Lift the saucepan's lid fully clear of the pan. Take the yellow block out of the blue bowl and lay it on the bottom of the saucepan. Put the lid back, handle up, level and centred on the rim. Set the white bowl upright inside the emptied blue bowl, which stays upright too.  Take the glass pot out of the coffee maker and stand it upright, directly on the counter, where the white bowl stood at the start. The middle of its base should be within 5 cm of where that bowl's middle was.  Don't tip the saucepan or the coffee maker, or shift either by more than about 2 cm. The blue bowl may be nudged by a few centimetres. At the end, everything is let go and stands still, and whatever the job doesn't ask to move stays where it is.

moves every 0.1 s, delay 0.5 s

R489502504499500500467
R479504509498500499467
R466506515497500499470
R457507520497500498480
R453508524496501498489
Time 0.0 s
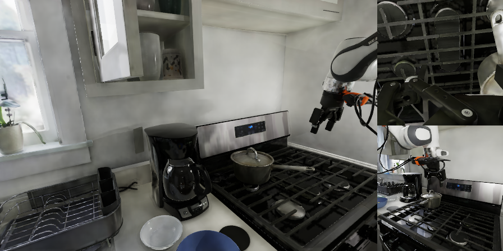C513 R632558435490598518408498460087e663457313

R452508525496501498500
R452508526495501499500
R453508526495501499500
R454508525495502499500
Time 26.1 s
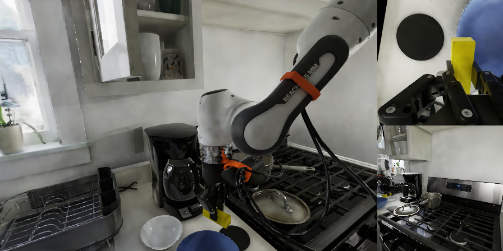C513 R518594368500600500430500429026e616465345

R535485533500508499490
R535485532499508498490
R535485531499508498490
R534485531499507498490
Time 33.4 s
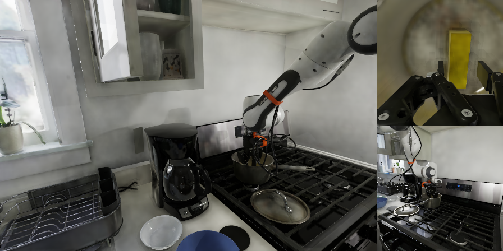C513 R568604458499600501409499459048e623475373

R508492456498501498500
R510502450498502498500
R510505449498502498500
R509503451
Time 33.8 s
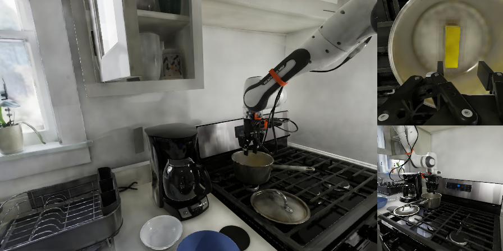C513 R568582456498600502409499459055e628467364

R508502452
R507501452501503500500
R506500452502503500500
R506500452502503500500
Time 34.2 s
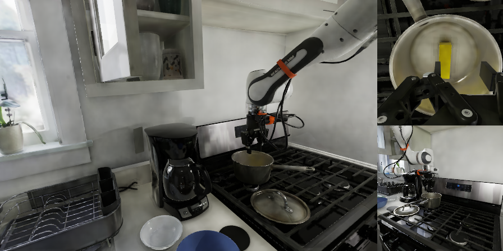C513 R570581443500600499410500457055e632462356

R506499453502503500500
R506499453502503500500
R506499455502503500500
R504498468502503501500
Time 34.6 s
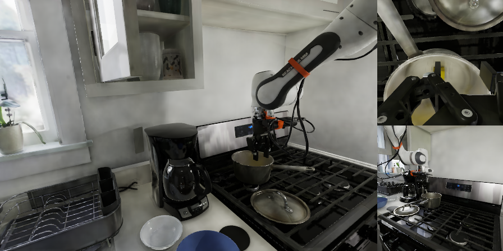C513 R572583431501600498410500457055e635459349

R503497472502503501500
R502497476502503500500
R501497477502503500500
R500497481502502500500
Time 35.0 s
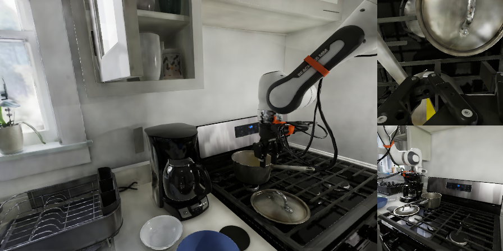C513 R575584416501600498410500457055e641456341

R499497484502502500500
R499497487502503500500
R498497489502503500500
R498496491502503500500
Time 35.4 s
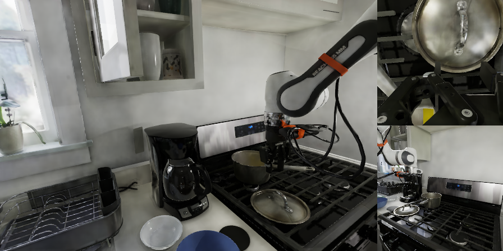C513 R576585408500600498409500458055e644455335

R497496491502502500500
R497496492
R497496492502503500500
R496496495502503500500
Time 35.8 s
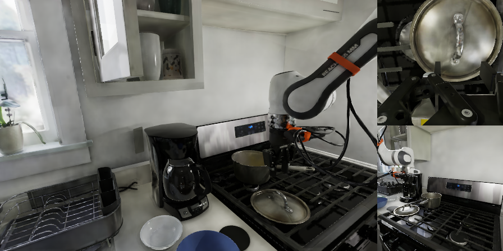C513 R577585402500600498409500458055e646455332

R496496498502503500500
R496496500
R495496501
R495496502
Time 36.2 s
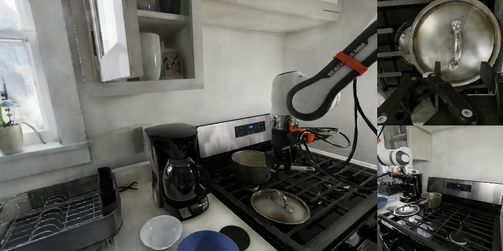C513 R578585399500600498409500457055e648455330

R496496502
R498497503
R500498504
R501499504
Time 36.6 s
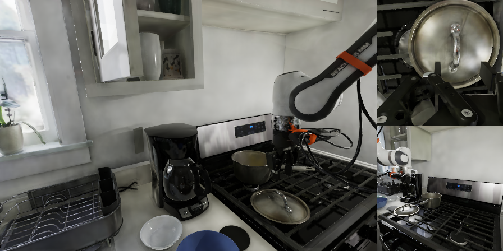C513 R578585399500600499409500458055e648455329

R501499503
R500499503
hold
hold
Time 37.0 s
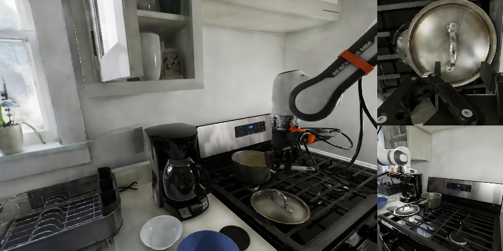C513 R577584398500600500408500460055e648455328

hold
hold
hold
hold
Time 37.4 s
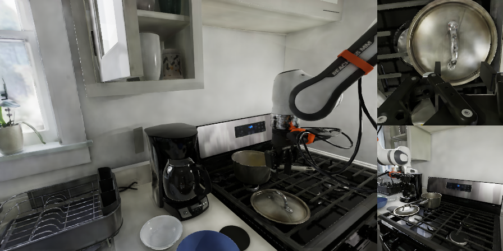C513 R577584399500600500408500460055e648455328

hold
hold
hold
hold
R500511499
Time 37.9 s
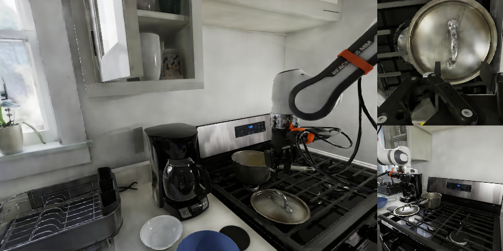C513 R577584399500600501408500460055e648455328

R500521500
R500532500
R498540502
R498545502
R498547501500500501500
R499539500
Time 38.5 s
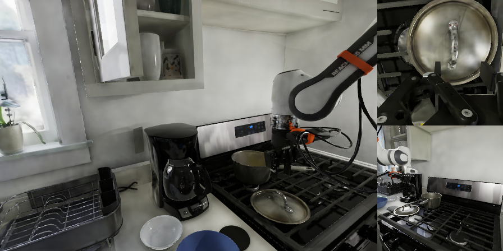C513 R577585399501600500409501460055e647455330

R499531501
R499523501
R498518502502500502500
R498511501502501502460
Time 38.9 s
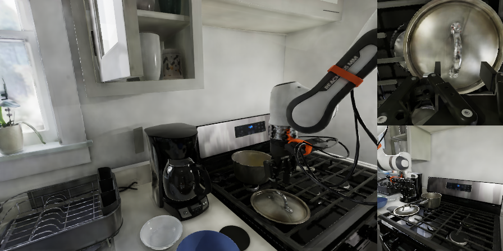C513 R577596399502600499409501459055e642456336

R498506501502501502460
R499503501502501502460
R499501502503501502460
R499500501502501502466
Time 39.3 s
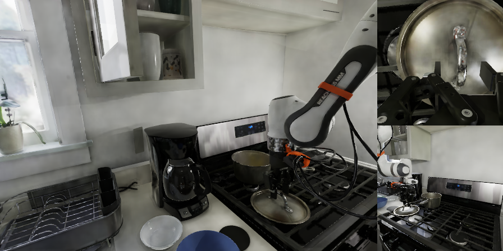C513 R577605399502600498409501459055e637457342

R499501501502501502475
R500501500502501501485
R501501499501500501487
R501501498501500501487
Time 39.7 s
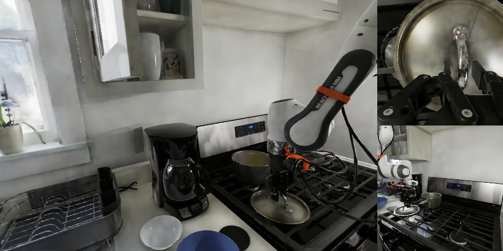C513 R577606399502600498409501459025e635458344

R502501498500500501486
R502501498
R502501498
R502501498
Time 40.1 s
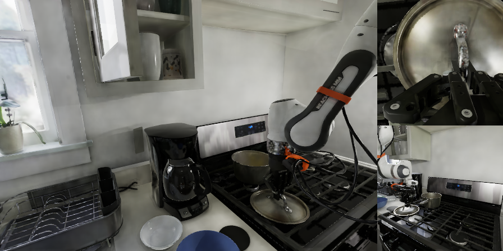C513 R576606400501600499409500459013e635458344

R502501498
R502489497
R502478496
R502458495
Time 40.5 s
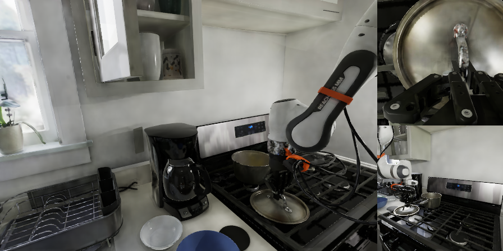C513 R576606400500600500409500459013e636458344

R501438494
R499422495
R498412495
R497430495
R497433496
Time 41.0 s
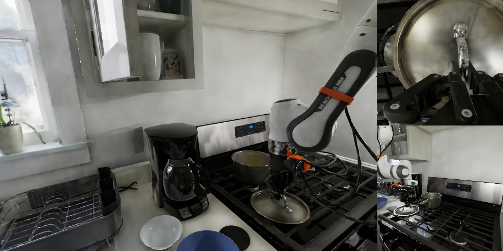C513 R577605399500600499408500460013e638457341

R496436497
R494445510
R491454523
R491469535
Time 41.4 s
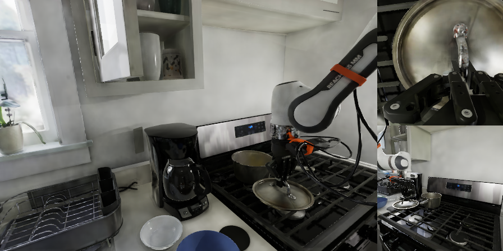C513 R578587398501600500408501461013e646455331

R492481544498498500490
R492490549498498499490
R491494552497497499490
R490496554498497498490
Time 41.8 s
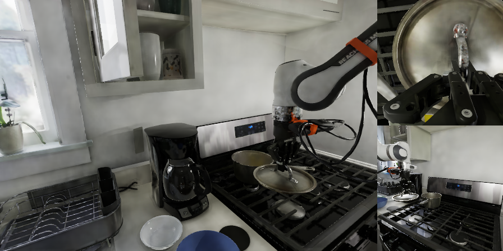C513 R577575400500600501408501461013e651455325

R490495556498497498490
R490495556499497498490
R490494556499497498490
R491494556499497498490
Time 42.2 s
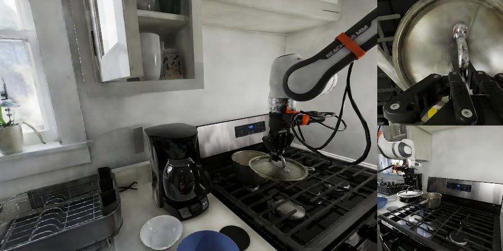C513 R576572409499600501408499461013e649455328

R492494556499497498490
R493494556499497498490
R493495555499497498490
R494494542499497497490
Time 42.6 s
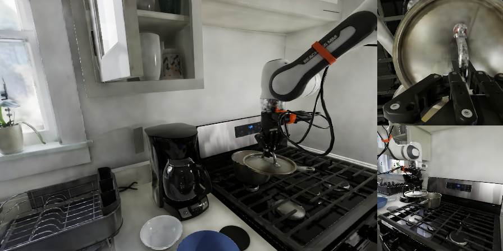C513 R574574424499600500408499461013e642456339

R494495537499497497490
R495496533499497497490
R496496531499497498490
R497495528499497498490
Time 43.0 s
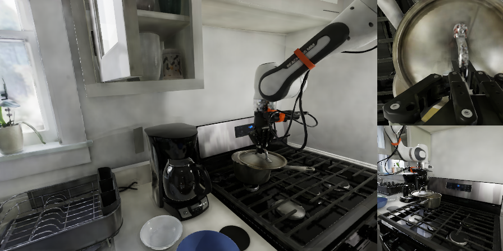C513 R572576438498600501408498461013e637459349

R498495525499497498490
R498494521499498498490
R498494519499498498490
R498494517499497498490
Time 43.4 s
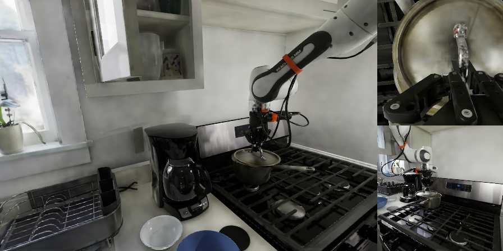C513 R570578446498600501408499461013e633462355

R498494516499497498490
R498494516499497498490
R499493515499497498490
R499492513499497498490
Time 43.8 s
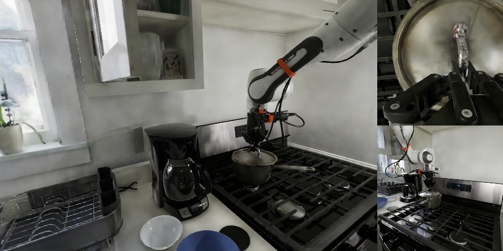C513 R570579451498600501408499461013e631464359

R500490510499498498490
R500489508499498498490
R500488507499498498490
R500488507499498498490
